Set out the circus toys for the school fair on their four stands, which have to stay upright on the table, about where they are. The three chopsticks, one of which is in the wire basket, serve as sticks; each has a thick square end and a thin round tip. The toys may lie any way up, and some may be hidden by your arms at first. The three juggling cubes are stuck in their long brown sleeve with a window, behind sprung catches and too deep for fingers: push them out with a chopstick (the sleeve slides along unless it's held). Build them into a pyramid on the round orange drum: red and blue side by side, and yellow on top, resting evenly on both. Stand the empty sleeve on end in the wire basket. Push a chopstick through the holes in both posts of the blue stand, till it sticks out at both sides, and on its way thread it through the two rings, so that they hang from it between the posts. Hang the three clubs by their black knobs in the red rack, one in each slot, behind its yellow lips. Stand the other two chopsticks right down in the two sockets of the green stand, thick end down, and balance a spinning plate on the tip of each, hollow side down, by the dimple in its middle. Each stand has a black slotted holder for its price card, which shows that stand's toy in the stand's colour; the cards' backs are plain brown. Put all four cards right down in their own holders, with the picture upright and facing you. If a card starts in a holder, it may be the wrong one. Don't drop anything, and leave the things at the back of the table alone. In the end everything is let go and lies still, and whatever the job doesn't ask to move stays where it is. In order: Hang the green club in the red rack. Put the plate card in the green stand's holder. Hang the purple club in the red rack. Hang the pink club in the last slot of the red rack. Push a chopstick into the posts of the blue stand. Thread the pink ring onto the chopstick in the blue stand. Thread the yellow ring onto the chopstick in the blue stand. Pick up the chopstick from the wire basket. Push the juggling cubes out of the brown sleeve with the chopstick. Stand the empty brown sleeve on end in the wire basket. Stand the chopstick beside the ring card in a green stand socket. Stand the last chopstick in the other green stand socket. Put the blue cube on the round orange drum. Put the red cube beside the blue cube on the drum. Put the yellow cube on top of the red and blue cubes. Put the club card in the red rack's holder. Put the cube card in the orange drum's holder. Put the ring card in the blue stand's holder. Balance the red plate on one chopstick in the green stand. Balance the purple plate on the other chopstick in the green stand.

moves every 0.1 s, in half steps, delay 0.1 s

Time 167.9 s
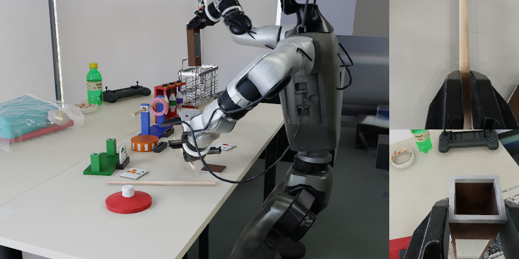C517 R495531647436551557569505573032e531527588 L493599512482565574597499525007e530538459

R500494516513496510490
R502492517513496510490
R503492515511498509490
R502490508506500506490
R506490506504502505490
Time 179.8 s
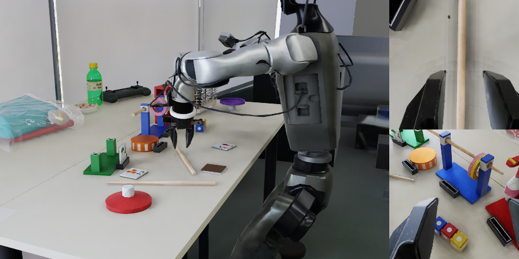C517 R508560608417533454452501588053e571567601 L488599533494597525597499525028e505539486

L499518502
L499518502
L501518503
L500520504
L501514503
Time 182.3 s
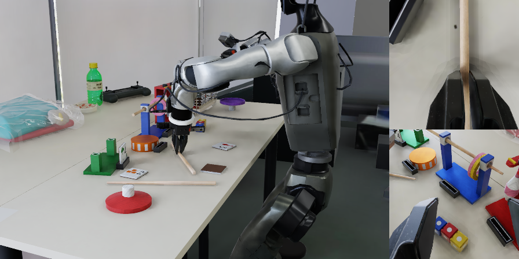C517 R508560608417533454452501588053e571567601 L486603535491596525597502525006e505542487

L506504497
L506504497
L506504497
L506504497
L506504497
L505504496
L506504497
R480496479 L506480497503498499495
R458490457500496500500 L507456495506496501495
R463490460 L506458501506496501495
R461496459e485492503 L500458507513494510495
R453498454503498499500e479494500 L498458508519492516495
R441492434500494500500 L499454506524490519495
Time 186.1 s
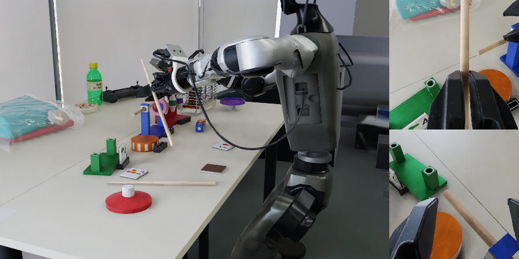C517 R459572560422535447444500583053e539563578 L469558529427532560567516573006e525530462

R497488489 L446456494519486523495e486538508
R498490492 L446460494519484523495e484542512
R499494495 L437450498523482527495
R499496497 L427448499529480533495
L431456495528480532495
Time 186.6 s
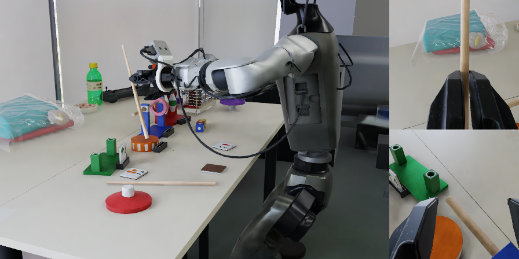C517 R459571559422534447443498582053e538563578 L456552530417509554555510583006e520541466

L453468493518486524495
L463476492518486524495
L466482494523486525495
L471482497519488523495
L482492492512490516495
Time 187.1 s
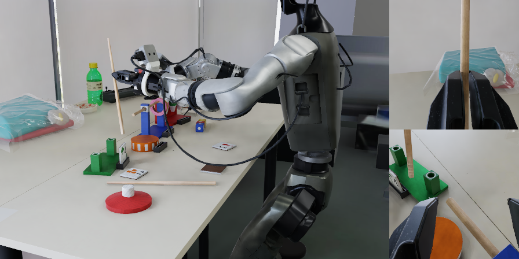C517 R459570559422534447443498582053e538563578 L446550530411487544544503590006e516552473

L491498492506494513495
L496498495507496511495
L497500498506496510495
L497500498506498510495
L497502498507498508495
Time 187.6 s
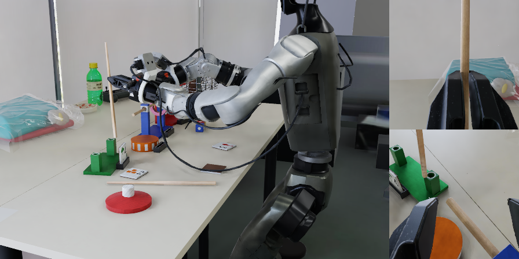C517 R459570559422534447443498582053e538563578 L444552529410479539540501592006e516557477

L498498499505498507495
L500494500
L500494500
L500494500
L500494500
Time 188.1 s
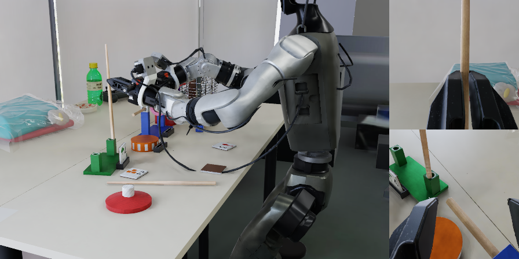C517 R459570559422534447443498582053e538563578 L444553529411475537539499592006e516559479

L500494500
L500494500
L500494500
L500496500
L500496500
L502496501
L500496500
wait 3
L499496497
L499492495501498503495
L500494496
L501494498
L501496498
hold
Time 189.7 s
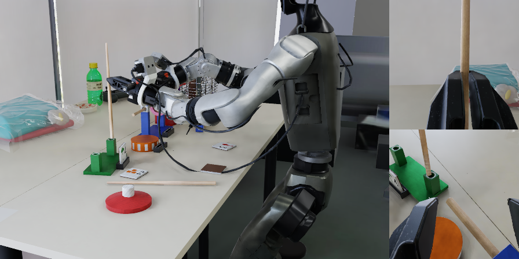C517 R459570559422534447443498582053e538563578 L444552528411474537538500592006e516559478

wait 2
L499502497
L499504497
L499508497
L498514499
L500516500
L500516500
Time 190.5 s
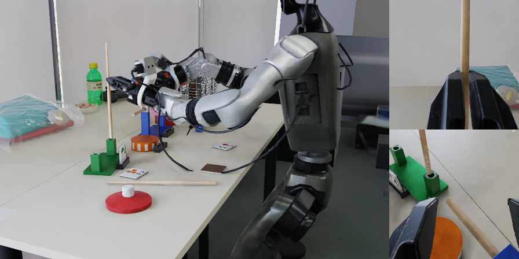C517 R459570559422534447443498582053e538563578 L444552528411473537538500593005e516559479

L502516501
L501518503
L501522503
L499528502
L500534500
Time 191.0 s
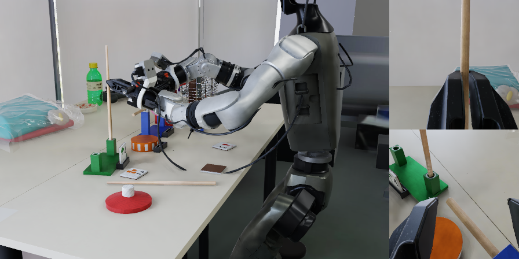C517 R459570559422534447443498582053e538563578 L444554528411472536538500593005e516560480

L500534500
L500526500
L500526500
L500526500
L500526500
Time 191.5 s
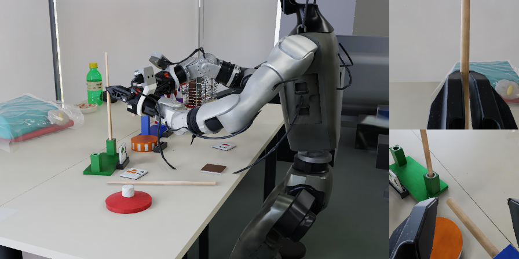C517 R459570559422534447443498582053e538563578 L443558528411473537538500592006e517562481

L502526501
L502528501
L501528503
L500522500
L502516501
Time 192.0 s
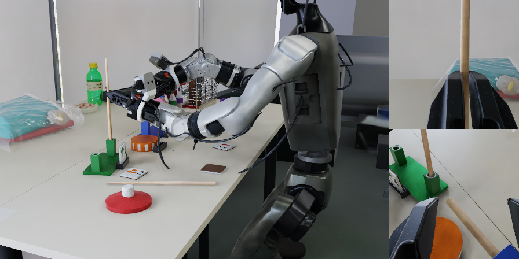C517 R459570559422534447443498582053e538563578 L443561528411473536538500593006e517564483

L502512501
L502512501
L502512501
L502512501
L502510501
L502508501
L500506500
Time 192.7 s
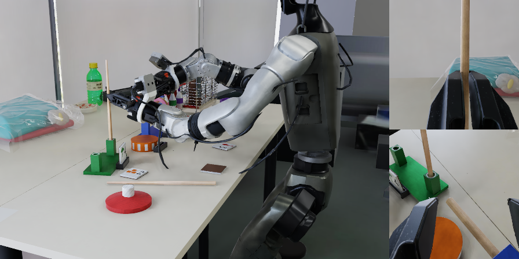C517 R459570559422534447443498582053e538563578 L443562528411473537538500592006e517564483

L500504500
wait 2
L500502500500500500520
L500502500500500500520
L500498500502500501513
L501494503
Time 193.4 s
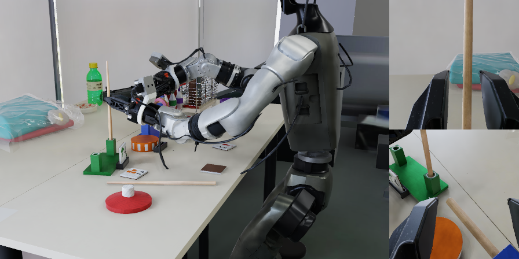C517 R459570559422534447443498582053e538563578 L443564528410474537538500593023e518565483

L501494503
L501494503
L500496500
L499496502
hold
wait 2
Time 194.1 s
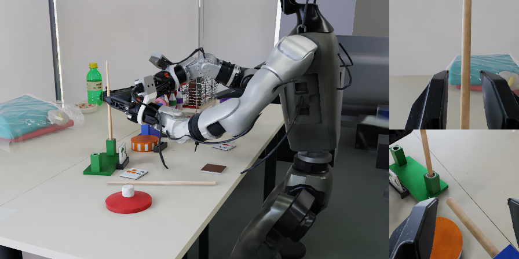C517 R459570559422534447443498582053e538563578 L443563528411474536538500593024e518565483

hold
L521504491500500500505
L542512483500500500505
L565518480
L573520482
L569518485500502500500
L551512492497498485500
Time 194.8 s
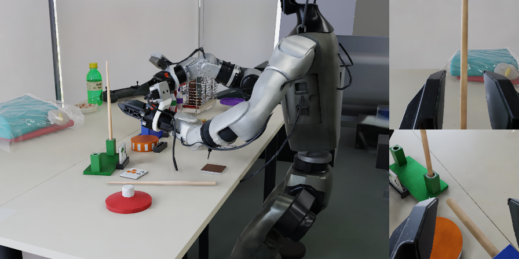C517 R459570559422534447443498582053e538563578 L454567524410474536537500593028e523565476

L534512501495494469500
L523520504492492458500
L520530502490490453500
L515532495491488451500
L512532491491490451500
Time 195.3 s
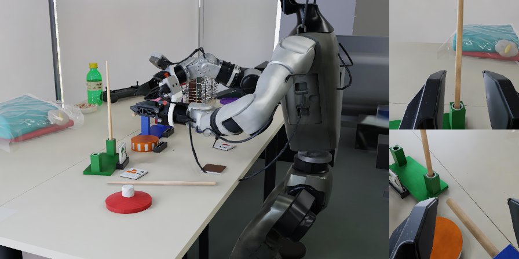C517 R459570559422534447443498582053e538563578 L460569523405496532532497595028e524559469

L507532483490490453500
L503530474492488454500
L501534466492488454500
L501536459492488454500
L500538449492488454500
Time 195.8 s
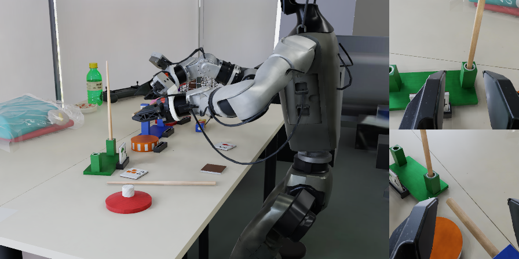C517 R459570559422534447443498582053e538563578 L461575518408530523522494597028e522551466

L499538442492490454500
L498540432492490454500
L498540425491488456500e511474485
L500540421493488457500e510482490
L500536421492488458500
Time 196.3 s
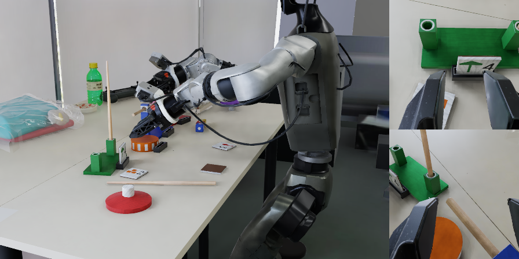C517 R459570559422534447443498582053e538563578 L460583505422561513513495599028e523543463

L498522443496490472500
L502522448496490472500
L500520449496492475500
L500518444495492474500
L500510456496494484500
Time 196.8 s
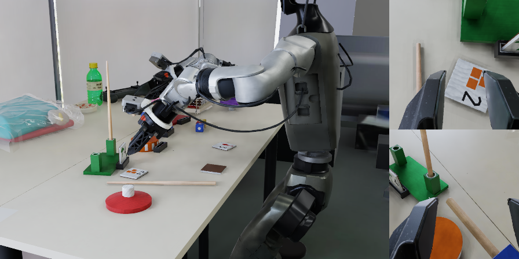C517 R459570559422534447443498582053e538563578 L460589493437577506507498600028e524543463

L503510467497494485500
L501508470498494487500e498514503
L503508471497494489500e499518506
L502506473498496492500
L501504470497496494500
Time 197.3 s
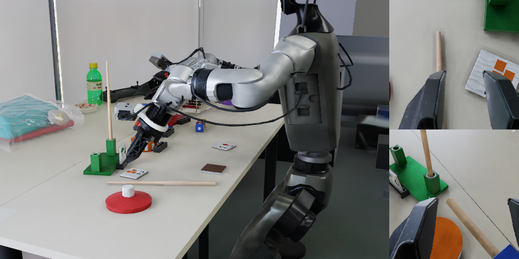C517 R459570559422534447443498582053e538563578 L460591488445583504504498600028e522546464

L502506473498496492500
L500504477498496492500e496516507
L501506478497496494500e498520508
L502502480
L501496482
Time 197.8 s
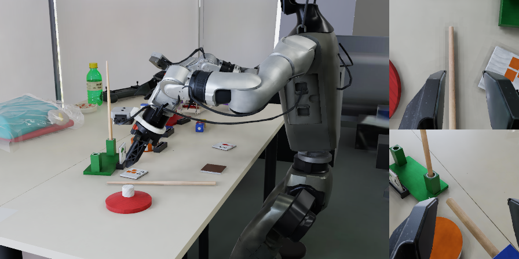C517 R459570559422534447443498582053e538563578 L460592485449586502503499600028e522548466

L503500490
L502502492
L502502492
L502502492
L503500495
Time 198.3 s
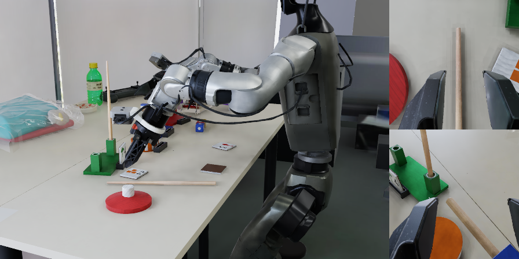C517 R459570559422534447443498582053e538563578 L460592484449586501502500600028e522548466

L502500497
hold
hold
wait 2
L491518499
L485532498
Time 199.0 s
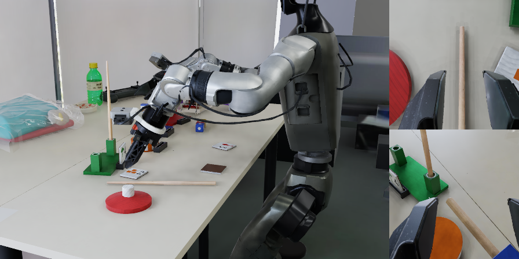C517 R459570559422534447443498582053e538563578 L460593483449586501501500600028e522548466

L481540496
L488532497499500497500
L489526498
L489522498
L490522501e491516516
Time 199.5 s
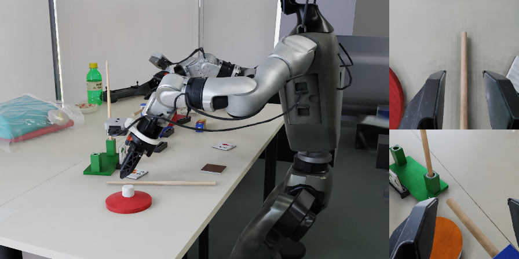C517 R459570559422534447443498582053e538563578 L457599483450587501501499600028e520551468

L490520501e492516514
L492514502
L489510498
L491512504
L491514504
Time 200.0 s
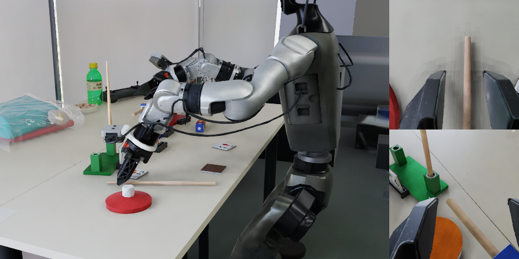C517 R459570559422534447443498582053e538563578 L455602482450587501501499600028e518553471

L495510504
L498504503
L501504505
L501504505
L501504505
L501504505
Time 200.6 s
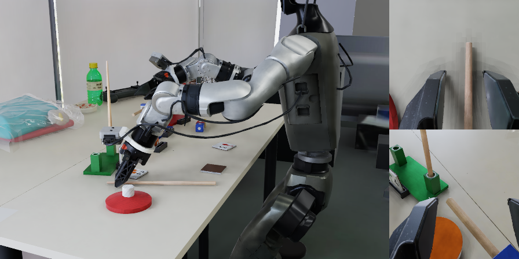C517 R459570559422534447443498582053e538563578 L454603482450587501501500600028e518553471

L502504504
L502504504
L502504504
L502504504
L502504501
L502504501
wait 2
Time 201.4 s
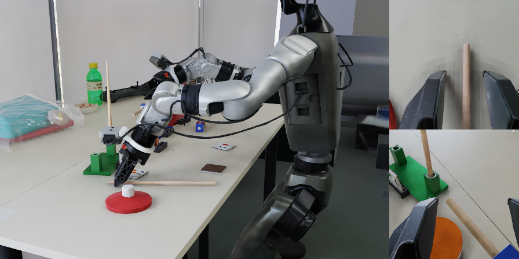C517 R459570559422534447443498582053e538563578 L454603483450586501501500600028e518553472

hold
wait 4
L503502499498500499472
L503502499498500499472
L503502502500500500486
hold
